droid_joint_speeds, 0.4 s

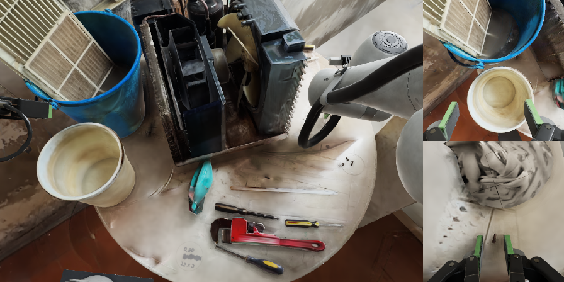R joints 5 27 -5 -125 8 156 -10, 582 -314 24, 9 1 -100, 8 -100 0, 33. L joints 6 -62 6 -161 2 125 12, 343 363 378, 45 1 -89, -1 -100 -1, 90. Camera 99 -25 837, 41 8 -91, 9 -99 -5

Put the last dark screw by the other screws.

[-0.01, 0.04, 0.01, 0.02, 0.01, 0.02, 0.00, 0.64, 0.00, 0.00, 0.00, 0.00, 0.00, 0.00, 0.00, 0.00]
